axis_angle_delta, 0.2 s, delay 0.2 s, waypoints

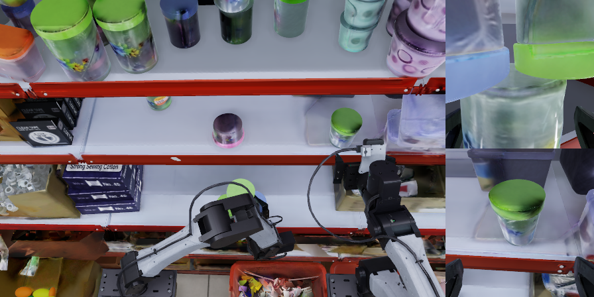R 284 -272 424, 92 8 -38, 8 -100 0, 97. L 274 35 147, 91 38 -15, -38 93 2, 98. Camera -250 -1 1339, 52 7 -85, 4 -100 -6

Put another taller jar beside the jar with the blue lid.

right position: 0.0 0.0 0.0; rotation: -0.33 -0.56 0.76 0.4; gripper: 9.8
left position: -4.6 -2.3 4.7; rotation: -0.45 0.02 -0.89 5.5; gripper: 9.8
